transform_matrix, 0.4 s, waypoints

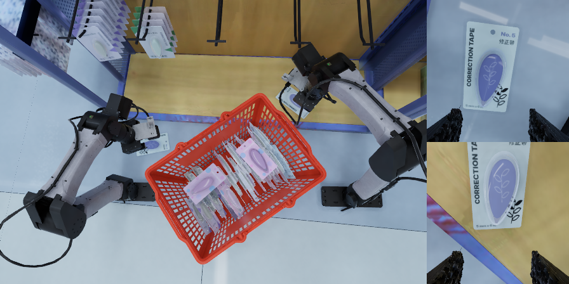R 318 -237 140, 9 -8 -99, 75 -65 12, 53. L 178 338 114, 2 -13 -99, -95 -31 3, 54. Camera -6 2 978, 20 9 -97, 2 -100 -9
right matrix: 0.654 0.752 0.088 0.318 0.757 -0.649 -0.080 -0.237 -0.003 0.119 -0.993 0.140; gripper: 0.053
left matrix: 0.311 -0.950 0.017 0.178 -0.941 -0.310 -0.135 0.338 0.133 0.026 -0.991 0.114; gripper: 0.054

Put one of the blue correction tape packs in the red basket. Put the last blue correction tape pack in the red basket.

right matrix: 0.651 0.759 -0.004 0.352 0.759 -0.651 -0.003 -0.217 -0.005 -0.001 -1.000 0.098; gripper: 0.054
left matrix: 0.214 -0.976 0.031 0.186 -0.963 -0.216 -0.163 0.348 0.166 0.005 -0.986 0.062
